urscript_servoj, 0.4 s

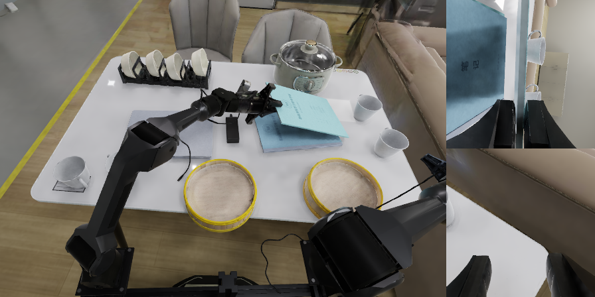R joints -68 55 -43 15 31 -13, 152 -531 215, 44 -62 -65, -82 -58 0, 40. L joints -36 141 -119 -77 35 -1, 467 -164 144, 35 -87 -36, 7 -36 93, 5. Camera -134 1 695, 60 0 -80, 3 -100 2
servoj([-1.1782, 0.9559, -0.7447, 0.2563, 0.5327, -0.2323]) # right
rq_move(142) # right
servoj([-0.6362, 2.4622, -2.0696, -1.3441, 0.6113, -0.0114]) # left
rq_move(240) # left

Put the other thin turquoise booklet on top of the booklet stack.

rq_move(145) # right
servoj([-0.6358, 2.4944, -2.0275, -1.4284, 0.6002, 0.1058]) # left
rq_move(201) # left
